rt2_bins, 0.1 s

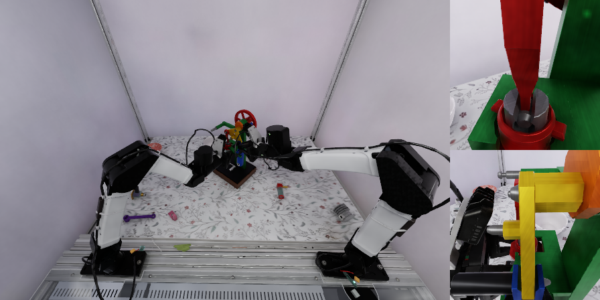R 381 -51 228, 64 70 -31, 74 -67 0, 18. L 435 7 159, 82 -56 -12, -56 -83 2, 45. Camera -176 4 666, 77 2 -64, 1 -100 -2

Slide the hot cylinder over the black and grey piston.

0 128 128 128 128 128 128 214 127 129 128 128 128 128 133
